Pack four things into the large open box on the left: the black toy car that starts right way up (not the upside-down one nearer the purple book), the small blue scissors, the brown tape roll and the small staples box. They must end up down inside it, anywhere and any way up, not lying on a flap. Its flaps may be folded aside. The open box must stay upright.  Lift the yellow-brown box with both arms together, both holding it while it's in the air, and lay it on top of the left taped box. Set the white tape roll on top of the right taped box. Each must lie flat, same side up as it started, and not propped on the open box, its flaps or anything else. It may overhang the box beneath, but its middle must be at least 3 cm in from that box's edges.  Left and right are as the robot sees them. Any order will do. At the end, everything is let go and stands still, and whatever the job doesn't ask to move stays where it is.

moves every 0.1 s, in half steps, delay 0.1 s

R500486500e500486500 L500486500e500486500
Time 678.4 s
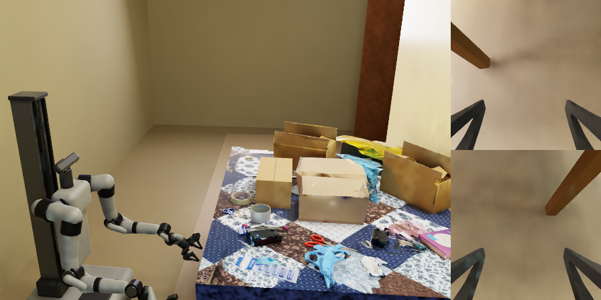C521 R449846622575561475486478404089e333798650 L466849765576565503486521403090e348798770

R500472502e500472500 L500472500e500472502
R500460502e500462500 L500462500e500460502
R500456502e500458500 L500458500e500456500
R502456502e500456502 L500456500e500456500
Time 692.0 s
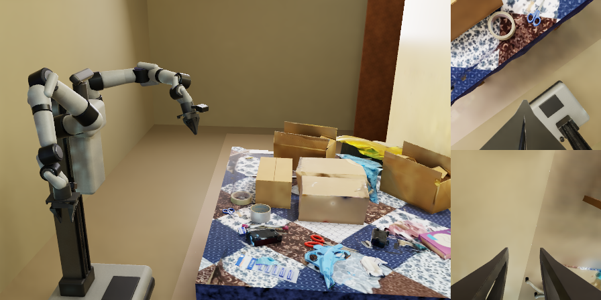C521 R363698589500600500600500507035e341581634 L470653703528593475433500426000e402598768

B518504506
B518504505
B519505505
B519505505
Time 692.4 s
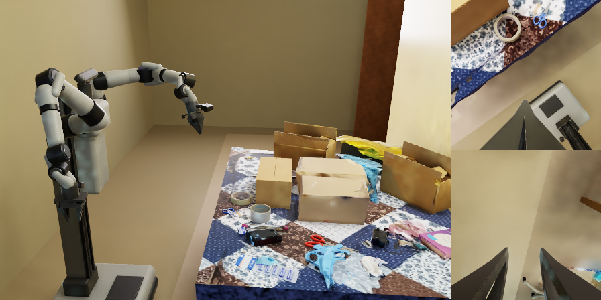C521 R369698590500600500600500508035e346581635 L475653706528593475434500425000e406598770

B519505505
B519505506
B519505506
B519504505
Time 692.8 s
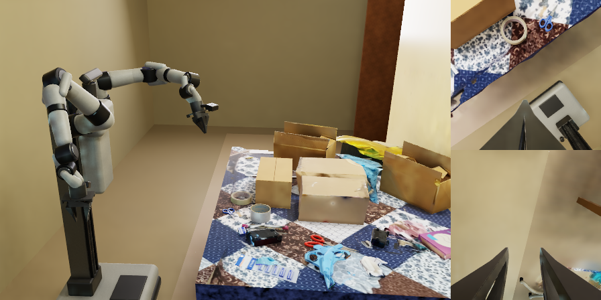C521 R376698592500600500600500510035e353581636 L481653708529593476435500424000e411598771

B519504505
B519504505
B519505505
B519505506
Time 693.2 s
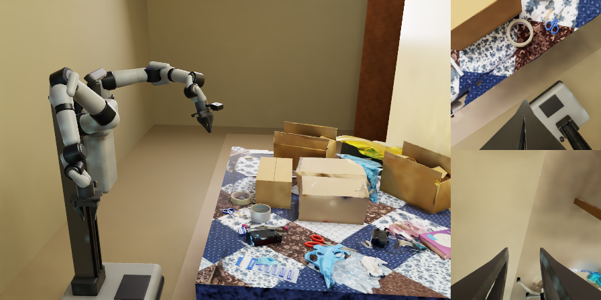C521 R382698593500600500599500511035e358581636 L485653710529593476436500423000e415598773

B519505506
B519505505
B518504505
B518504505
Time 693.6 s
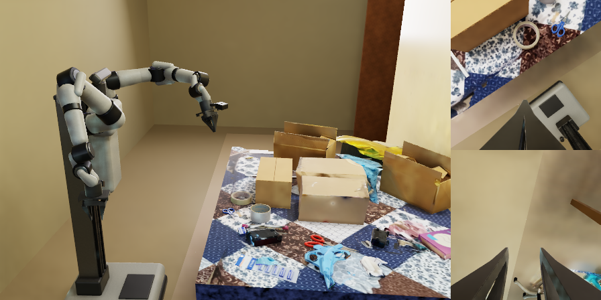C521 R388698594500600500599500512035e364581638 L490653713529593476437500423000e419598775

B518504506
B519505506
B519505505
B519505505
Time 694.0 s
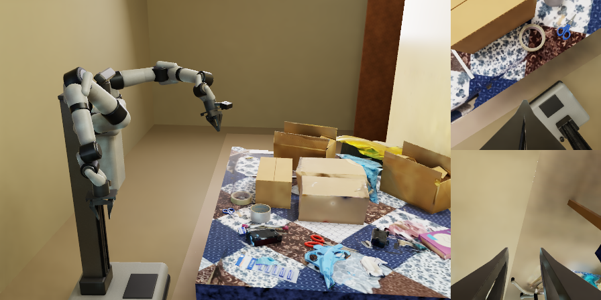C521 R395698595500600500599500513035e370581639 L495653715529593477438500422000e423598776

B519505505
B519504505
B519504506
B519504506
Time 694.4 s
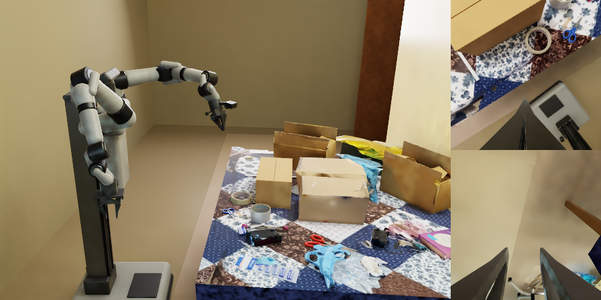C521 R401698597500600500599500514035e376581640 L500653718530593477438500421000e428598778

B519505506
B519505505
B519505505
B519504505
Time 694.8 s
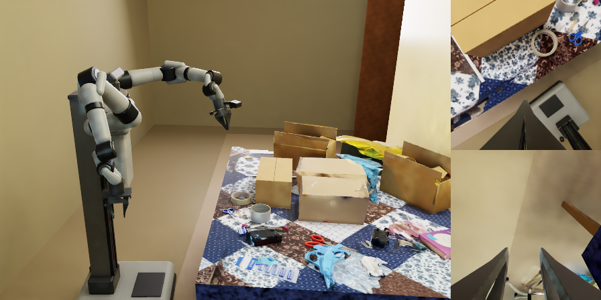C521 R407698598500600500599500515035e382581641 L505653721530593477439500421000e432598780

B519504505
B518504505
B518505506
B518505506
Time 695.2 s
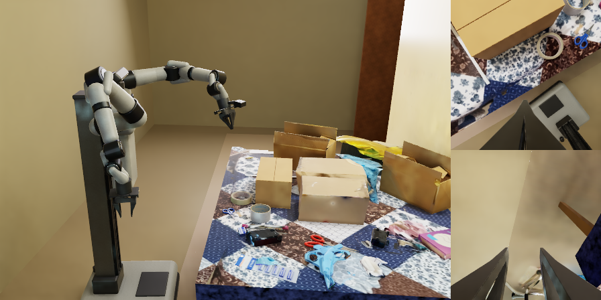C521 R413698600500600500599500516035e387581642 L510653723530593478440500420000e436598782

B519505505
B519504505
B519504505
B519504506
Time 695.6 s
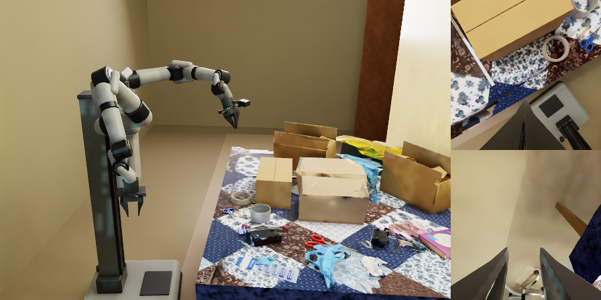C521 R420698601500600500598500517035e393581644 L515653726530593478441500419000e440598784

B519505506
B519505506
B519505505
B519504505
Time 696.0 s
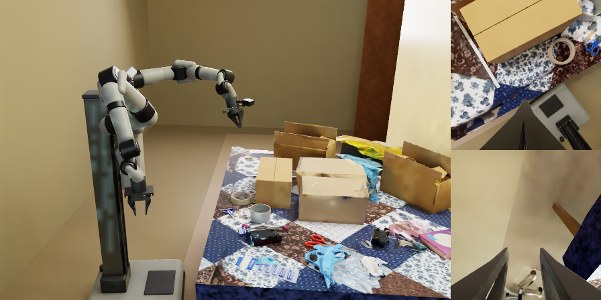C521 R427698603500600500598500519035e399581645 L520653729531593478442500418000e445598786

B519504505
B519504505
B519505505
B519505506
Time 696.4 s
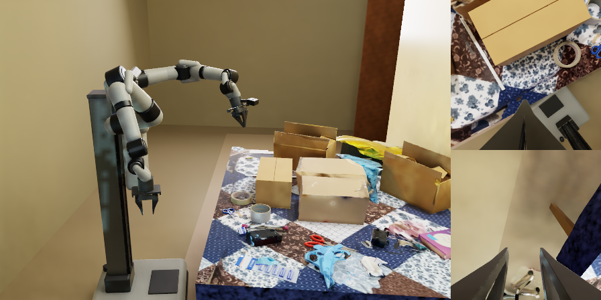C521 R432698605500600500598500520035e405581646 L524653732531593479443500418000e449598787

B519505506
B519504506
B519504505
B519504505
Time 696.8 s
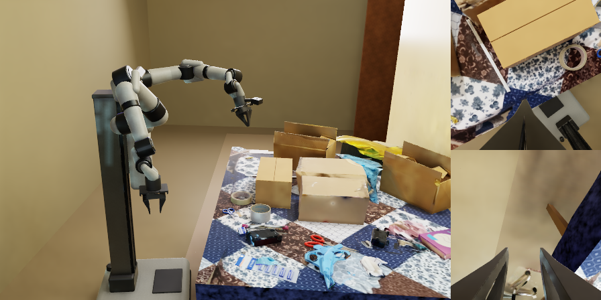C521 R439698607500600500598500521035e411581648 L530653735531593479444500417000e453598790

B519505505
B519505505
B519505506
B519504506
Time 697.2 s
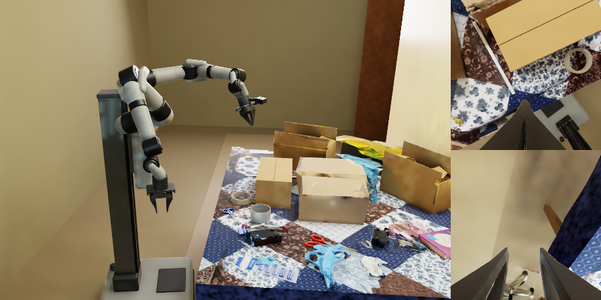C521 R445698609500600500598500522035e416581650 L534653738531593479445500417000e457598792

B519504506
B518504505
B518504505
B518505505
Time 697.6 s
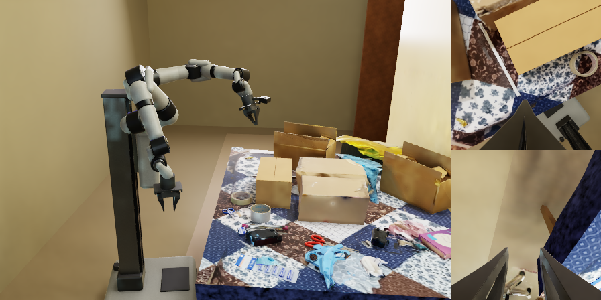C521 R451698611500600500597500523035e422581651 L539653741532593480446500416000e461598794

B519505505
B519505506
B519504505
B519504505
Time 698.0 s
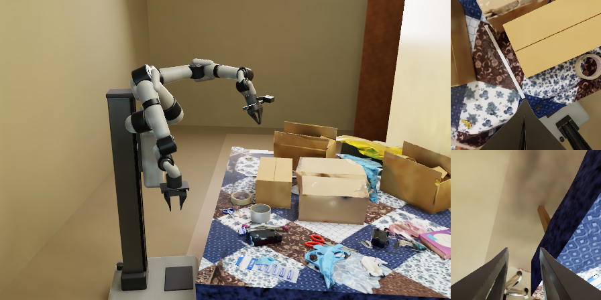C521 R457698613500600500597500524035e427581653 L543653744532593480447500415000e465598796

B519504505
B519504505
B519505506
B519505506
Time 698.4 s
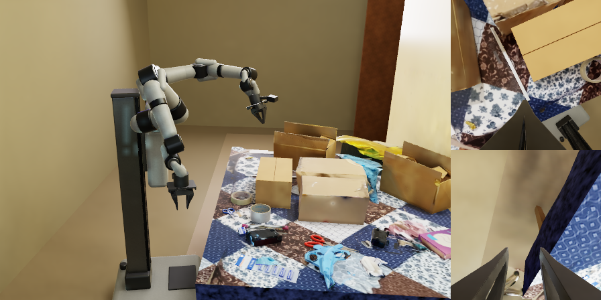C521 R463698615500600500597500525035e433581655 L548653747532593480448500415000e469598798

B519505506
B519504505
B519504505
B519504505
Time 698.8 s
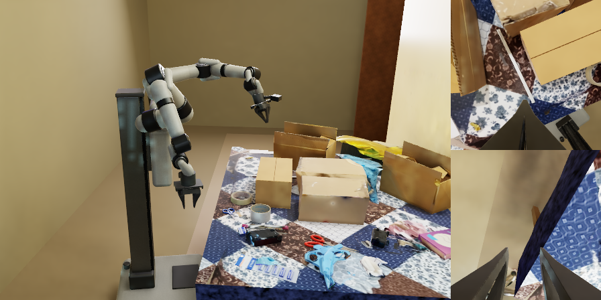C521 R470698617500600500596500526035e439581657 L553653750532593481449500414000e474598801

B519504505
B519504506
B519504506
B519505506
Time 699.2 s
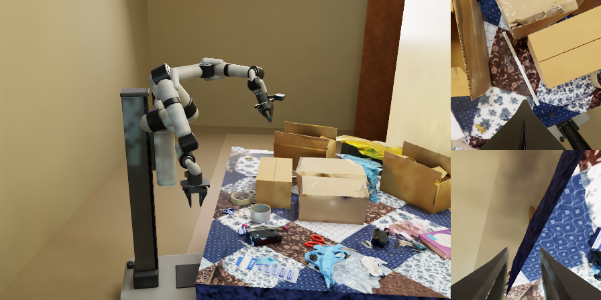C521 R475698619500600500596500527035e444581659 L557653753532593481450500414000e477598803

B519505505
B519505505
B519504505
B519504505
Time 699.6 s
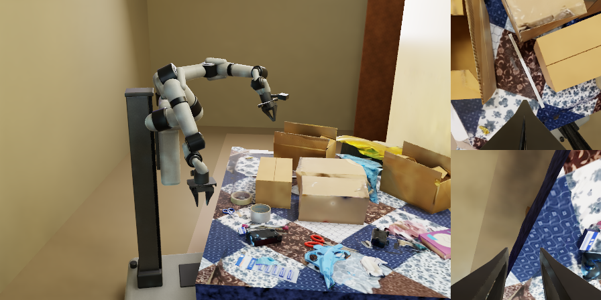C521 R481698622500600500596500528035e450581661 L561653756533593482451500413000e481598805

B519504506
B519504506
B519504505
B519504505
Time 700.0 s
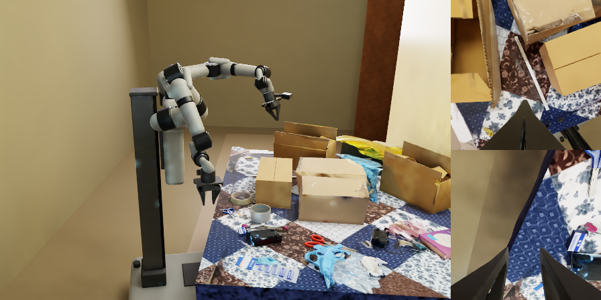C521 R487698624500600500596500530035e455581663 L566653760533593482452500412000e485598807

B519505505
B518505505
B518505506
B519504506
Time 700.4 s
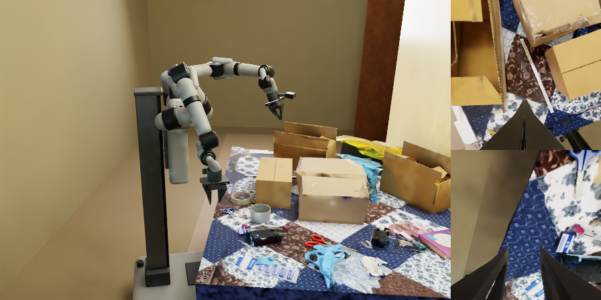C521 R493698627500600500595500531035e461581665 L570653763533593482453500412000e489598810

B519504505
B519504505
B519504505
B519504505
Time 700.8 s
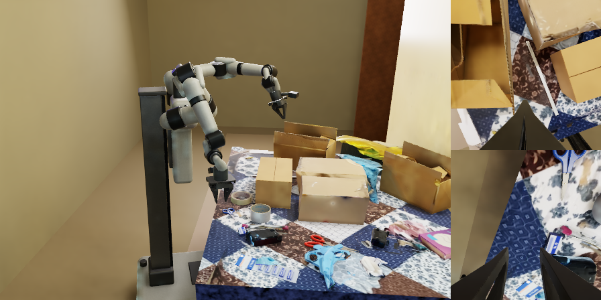C521 R500698629500600500595500532035e467581667 L575653767533593483454500411000e493598813

B519504506
B519504506
B519505505
B519505505
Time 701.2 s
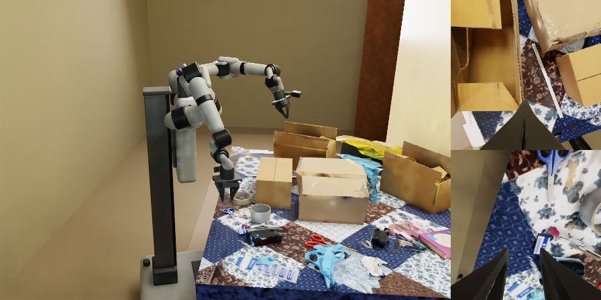C521 R505698632500600500594500533035e472581669 L579653770533593483455500411000e496598815

B519505505
B519504505
B519504506
B519504506
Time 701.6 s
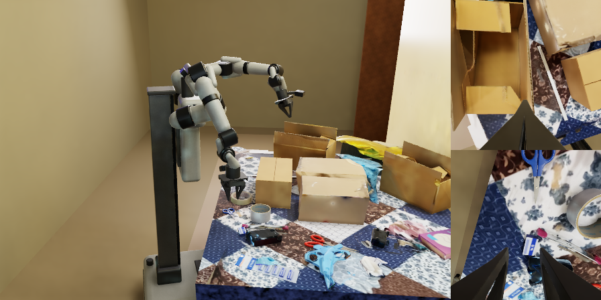C521 R511698635500600500594500534035e477581672 L583653773534593483456500410000e500598818

B519504505
B519504505
B519504505
B519504506
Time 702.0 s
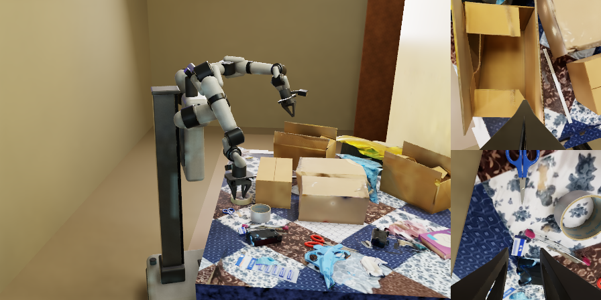C521 R517698637500600500594500535035e483581674 L588653777534593484457500410000e504598820

B518504506
B518504505
B518505505
B519505505
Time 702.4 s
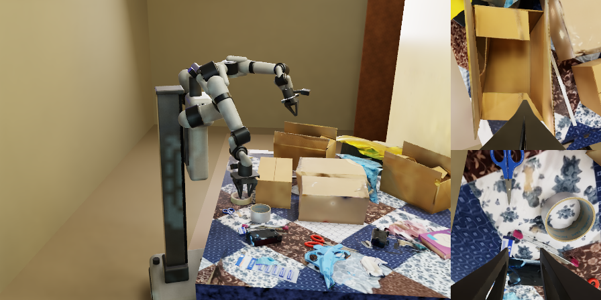C521 R522698640500600500593500536035e488581676 L592653781534593484458500409000e508598823

B519505506
B519504506
B514503504
B509502502
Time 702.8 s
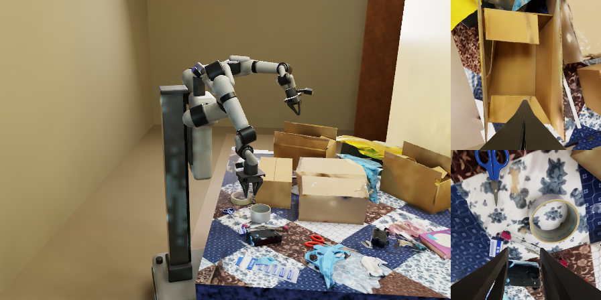C521 R528698643500600500593500537035e492581679 L596653784534593485459500409000e511598825

B505501501
hold
hold
hold
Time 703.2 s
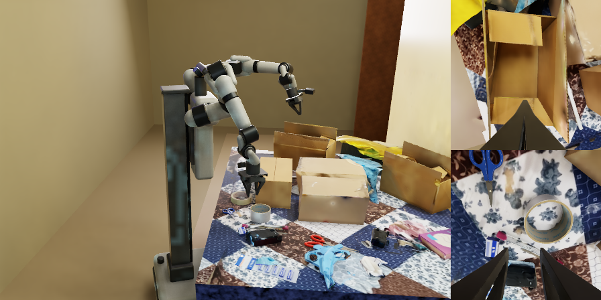C521 R529698643500600500593500537035e495583678 L597653785534593485459500409000e513600825

hold
R500528500 L521524491
R500556502 L542548480
R497578505 L561580462496500499500
R492584508501498502500 L568594449e552544433
R493566504 L568598449496500499500e547542419
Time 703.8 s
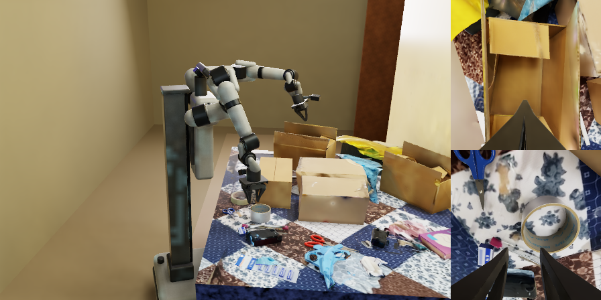C521 R530710643501600499593500538035e498587674 L608666781536592484461499408000e520606818

R494548500 L563594454
R494540499 L544582455
R495540497 L525578467496502499500
R493528502500500502464 L516574477
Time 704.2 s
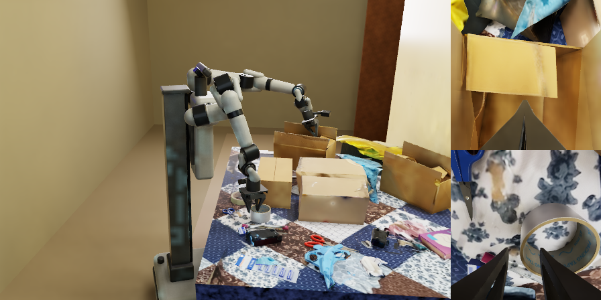C521 R530718643501600499593500538035e501593670 L618683775537592485461501408000e527615805

R496512501500500502464 L515574489
R496502499500500500479 L516570487
R496500499500500500495 L516562484
R496500499500500500495 L520550478
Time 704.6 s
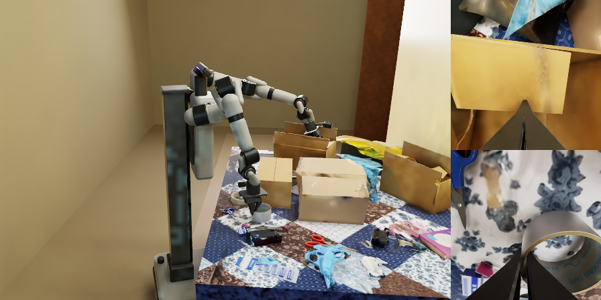C521 R530720644501600500593499538005e501594669 L622697775538591485461501408000e530622798

R494500499500500502495 L520548476
R496474499 L494506482500502506500
R496446499 L465474491501502513500e489474501
R499410496 L461420509504500509500e484452548
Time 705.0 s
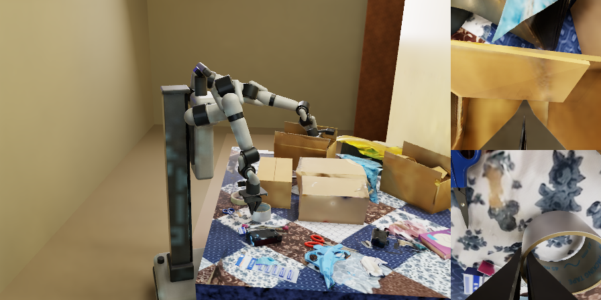C521 R529716644500600500592500539005e500591672 L621701771533593483460497408000e530622792

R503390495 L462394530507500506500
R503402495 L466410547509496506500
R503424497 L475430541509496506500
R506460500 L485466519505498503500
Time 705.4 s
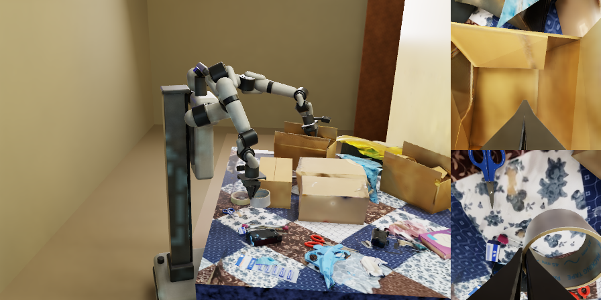C521 R527698642499600498593501537000e495582679 L614683776529595487461499408000e527614799

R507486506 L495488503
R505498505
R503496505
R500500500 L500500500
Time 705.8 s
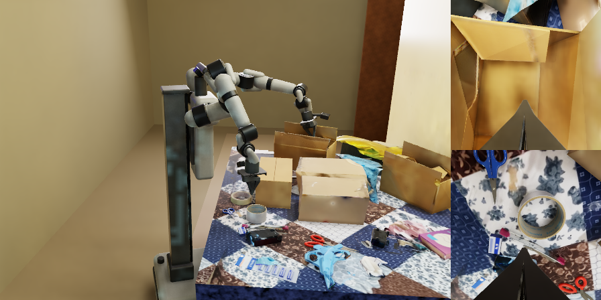C521 R528697643499600499593501537000e494582679 L614682776528595487461499408000e526611802

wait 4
R496526501500500500536 L467498515502500509500
R487556501500500500536 L435498527506500518500
R483578504502500500527 L403492548510500525500
R478582505502500500508 L394482562514498526500
R487564503 L403500556514498526500e468456527
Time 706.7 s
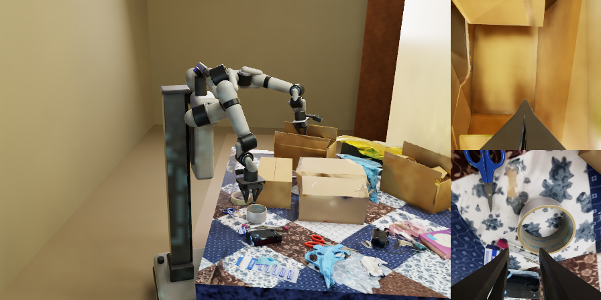C521 R527709643500600499593500538034e497587675 L595683782511599493460498408000e523608808

R489550503 L425516545511500521500e476466506
R496540499 L454540519505500514500
R496540499 L477558500500500508500
R496524501500500500465 L485562502
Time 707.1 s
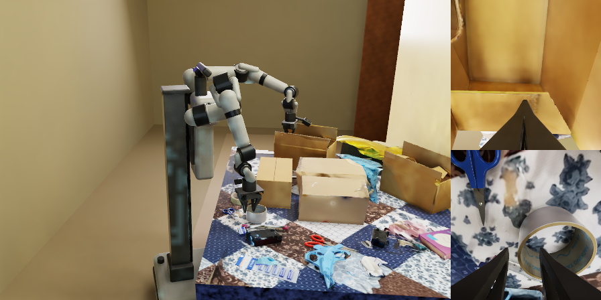C521 R526718643501600499593500538034e500592671 L585690789501600499461500408000e520605811

R496510501500500500465 L476566504e502510499
R497500497500500500479 L472552505e496498499
R497500497500500502495 L472542505
R497498495500500500495 L503490486
